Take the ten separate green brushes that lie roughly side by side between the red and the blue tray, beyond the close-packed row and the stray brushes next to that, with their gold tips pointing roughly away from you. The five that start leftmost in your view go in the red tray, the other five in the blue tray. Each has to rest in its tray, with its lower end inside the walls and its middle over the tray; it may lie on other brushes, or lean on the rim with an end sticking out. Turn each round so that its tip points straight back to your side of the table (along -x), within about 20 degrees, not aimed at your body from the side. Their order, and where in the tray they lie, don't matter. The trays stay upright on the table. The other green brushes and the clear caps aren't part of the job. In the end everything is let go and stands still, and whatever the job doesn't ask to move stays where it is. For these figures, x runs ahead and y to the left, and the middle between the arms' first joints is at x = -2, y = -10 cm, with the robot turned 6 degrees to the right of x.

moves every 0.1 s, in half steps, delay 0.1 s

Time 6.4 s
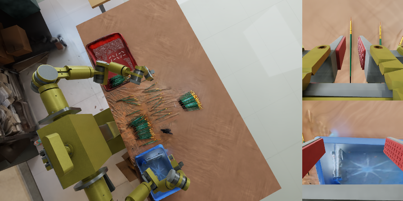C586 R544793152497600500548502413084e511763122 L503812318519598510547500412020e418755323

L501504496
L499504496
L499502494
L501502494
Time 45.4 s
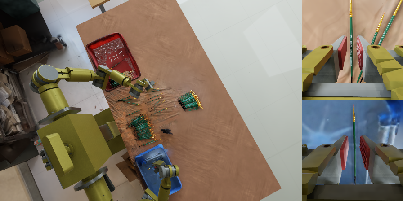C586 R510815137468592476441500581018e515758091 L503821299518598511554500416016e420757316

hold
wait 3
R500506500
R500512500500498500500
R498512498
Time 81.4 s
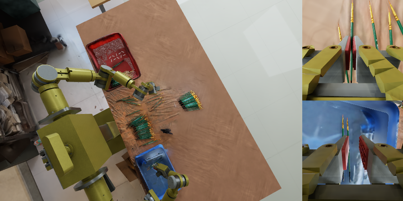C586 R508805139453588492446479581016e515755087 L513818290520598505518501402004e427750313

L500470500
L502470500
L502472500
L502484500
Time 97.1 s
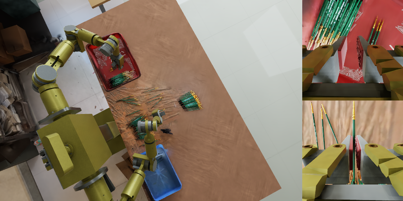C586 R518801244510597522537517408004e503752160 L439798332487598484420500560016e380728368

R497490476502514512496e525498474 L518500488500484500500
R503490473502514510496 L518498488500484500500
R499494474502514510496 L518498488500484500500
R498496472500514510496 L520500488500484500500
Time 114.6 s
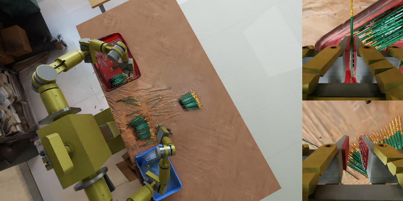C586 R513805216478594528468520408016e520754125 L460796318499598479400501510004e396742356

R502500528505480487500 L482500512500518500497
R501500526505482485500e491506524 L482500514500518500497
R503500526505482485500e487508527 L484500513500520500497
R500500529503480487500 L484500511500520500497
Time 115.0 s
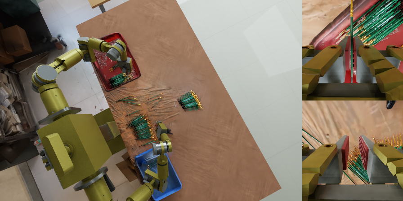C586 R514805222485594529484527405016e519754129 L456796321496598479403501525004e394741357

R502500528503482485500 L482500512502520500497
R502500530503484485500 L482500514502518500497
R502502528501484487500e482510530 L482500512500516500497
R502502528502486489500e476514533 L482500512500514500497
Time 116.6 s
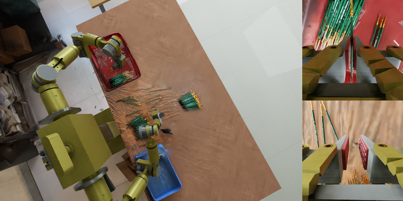C586 R516807246508595530537525410016e508754151 L441796331486598485426500567004e386737363

R502502528497486486500 L484500511500514500497e486486511
R501504526498486488500e479500527 L484502513500516500497e486484511
R503502526498486488500e475504526 L482502514502514500497
R500504529498486488500 L482504512500514500497
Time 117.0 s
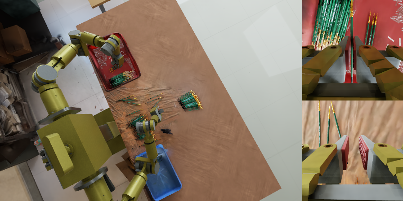C586 R517808253514595529549519415016e506752157 L437796334485598487434500576004e383735365

R502504528498488488500 L482504512500516500497
R501504526498488488500 L484508511500510500497
R501504526496486489500 L487512509500506500497
R503504526496486489500e475498526 L487514509500506502497
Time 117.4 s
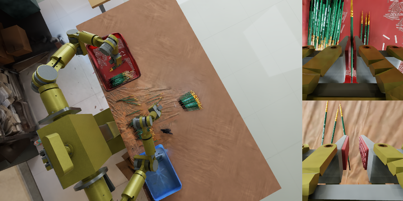C586 R517809257519594528558513419016e504751161 L434797336484598488441500581004e380734366

R503502524498488490500e470506523 L489514506500506500497
R497504517499492494500 L493510506
R499508513497496496500 L493512504
R500510512497496496500 L496514503
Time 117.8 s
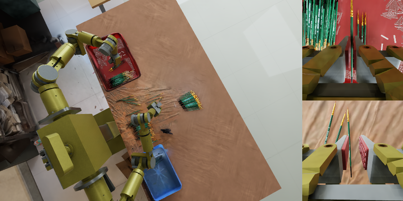C586 R518811262523593528564507424016e500751165 L432800337483598488443500582004e378735366

R500510512 L496516503e495494505
R502510510499496496500e481508508 L496516503e495492505
R502508510e479510508 L495514503
R496508509500498498500 L496512501
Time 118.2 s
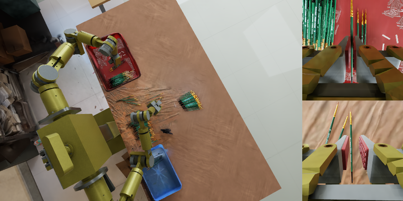C586 R518812264525593528566505425016e498750167 L432803338484598488444501583004e376734367

R499506506 L498508500
R499508504 L498508502
R500508502 L498508502
R500508500 L500508500
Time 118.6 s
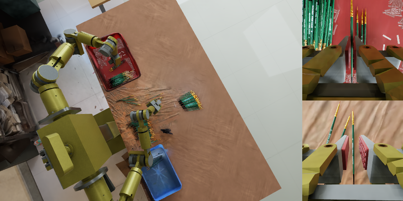C586 R518814265525593528567504426016e496751168 L432805338484598488444501583004e375735367

R500508500 L500508500
R500508500e488510500 L500508500
R500506500e486510501 L500506500e501490504
R498506500 L498504500e501488506
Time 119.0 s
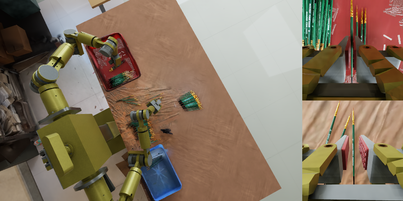C586 R518815266526592528567504426016e495752168 L432806338484598488444500583004e375735367

R500504500 L498504502
R500504500 L500504500
R500506500 L500504500
R500506500 L500506500
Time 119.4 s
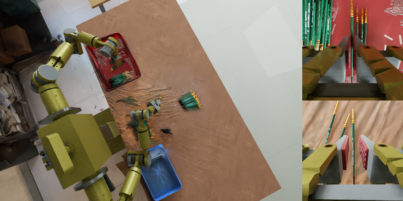C586 R518816266525593528567504426016e494753168 L432807338484598488443500582004e375734367

R500504500 L500506500
R500504500 L500504500
R500506500 L500504500
R500506500 L498506500e501490504
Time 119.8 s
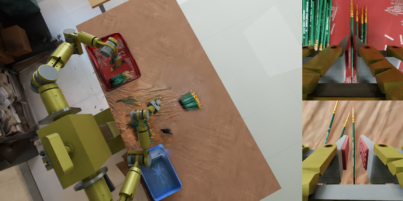C586 R518817266525593528567504426016e494753168 L432808338484598489443500582004e374735367

R502506500 L498506500e501488504
R502504500 L498504502
hold
hold
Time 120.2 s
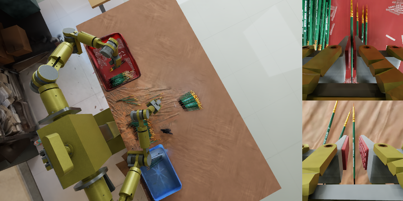C586 R518818266525593528567504426016e494753167 L432809338484598488444500583004e374734367

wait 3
R498506500 L500508500
R500512498 L500518500
R500510498 L500522500
R500506500 L500522498
R500506500500500500496 L500522498
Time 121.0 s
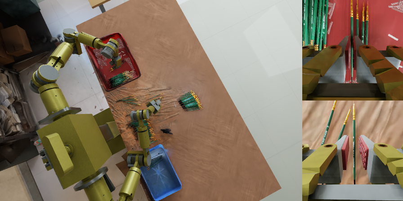C586 R518819266525593528567504426016e494754167 L432813338484598489444500583004e374735367

R500504500 L498522500
R500504500500500500493 L498518500
R500504500 L500514500
R500502500500500500495 L500506500500500502515
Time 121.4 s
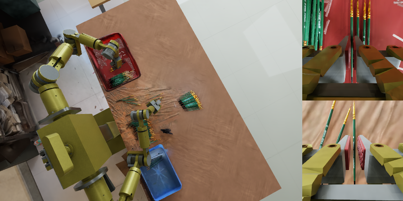C586 R518820266525593528567504426010e493754167 L432817338484598489444500583004e373736367

R500502500 L500502500500500502514
R500502500500500500493 L502496500500500500513
L500490500500500500505
L500480500
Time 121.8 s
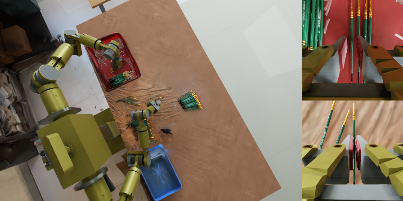C586 R518820266526592528567504426004e493754167 L432817338483598489444500583015e374737366

R500500498 L500474500
L502484500
R500494500 L502484500
R500488500 L500476500
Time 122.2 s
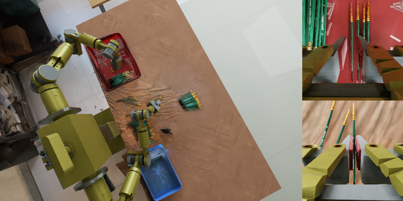C586 R518820266526592528567504426004e493754167 L431814338482598489444500583016e375735367

R500480500 L500472502
R500472500 L502472502
R500470500 L502470500
R500472502 L502472500e500476508
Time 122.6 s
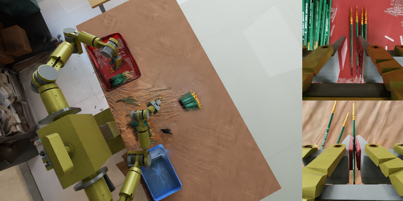C586 R518816265526593528567504426004e494752168 L431807338482598489444500583016e375732368

R500470502 L500472502e500476508
R500470502 L500472502
R502482502 L502484500
R502494500 L502494500
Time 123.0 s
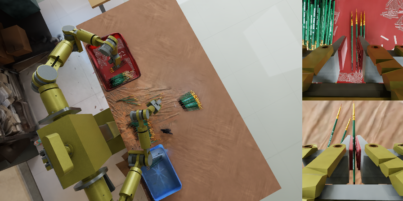C586 R518811266525593528567504426004e495751168 L431802338483598489444500583016e376729369

hold
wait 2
R498490492500502502496 L507498494500496500500
R498482482501504504496 L516494489500494500500
R500480480503506505496 L520492486500494498500
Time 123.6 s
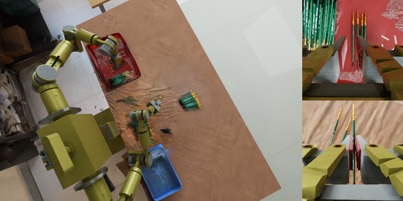C586 R518809264525593528566505425004e496751168 L433801337483598488442500581016e377729368

R498482482503506505496 L520492486500494498500
R498482482502510508496 L518494488500490500500
R498480480502512510496 L520494486500486500500
R498480480504514511496 L520494486500484500500
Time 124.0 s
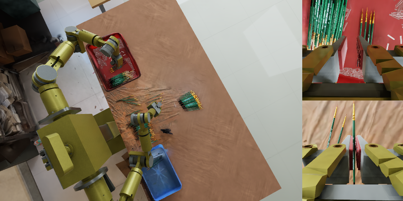C586 R517805261522593528561509422004e497752166 L437800334485598487437500577016e380730368

R498482480504514511496 L518492486500484500500
R498486478504512511496e521498483 L520494486500484500500
R498486478505514513496e527496480 L520496486500484500500
R503486475502514512496 L519496484500484500500
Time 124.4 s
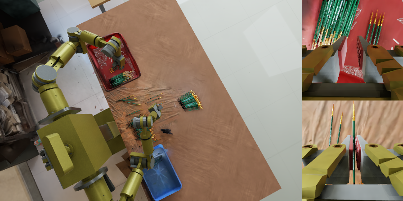C586 R516801255515594529550518415004e499753163 L441798331486598485426500568016e384730366

R499486476502512512496 L520496486500484500500
R497490476502514512496 L520498486500484500500
R497492474502514512496e522500477 L520498486500484500500
R496492472502514512496e527498474 L520498486500484498500
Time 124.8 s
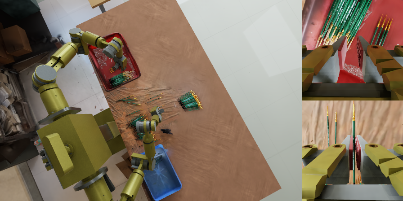C586 R515799250509595530539524411004e502754160 L445798328488598483419500558016e387731365

R502494471502512510496 L520498486500484498500
R501496473500512512496 L520500486500484500500
R498498472501514514496 L519500484500484500500
R499496474502514512496e519502474 L519500484500484500500
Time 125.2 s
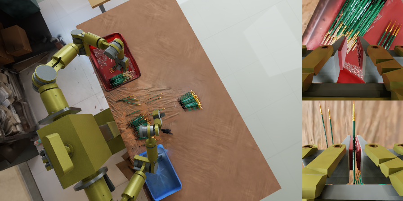C586 R515798245505595530530527409004e505754156 L448798325490598482413500549016e389732364

R497498474500514512496e525498470 L518500486500486500500
R500498471499514513496 L520500486500486500500
R500498471500514512496 L520500486500484500500
R498498472500512512496 L520500486500484500500
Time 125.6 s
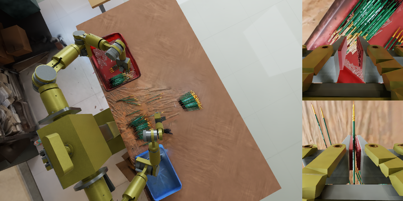C586 R515797239498595530515530406004e508755150 L453797322493598481407500536016e392733362

R498500472500512512496e519500472 L520500486500484500500
R499498474498514511496e521496471 L520500486500484500500
R500498471498514511496 L520500486500484500500
R498496472499514513496 L520500486500484500500
